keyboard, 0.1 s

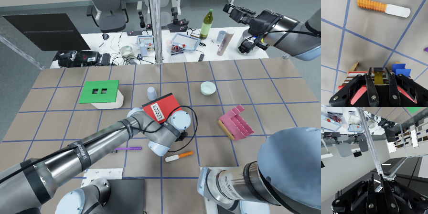R 255 242 529, -65 -2 76, -72 -30 -63, 22. L 27 707 198, -10 97 22, -90 0 -43, 46. Camera 810, -4 91 42, 100 5 0

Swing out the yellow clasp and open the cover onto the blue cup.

L> f1 x1
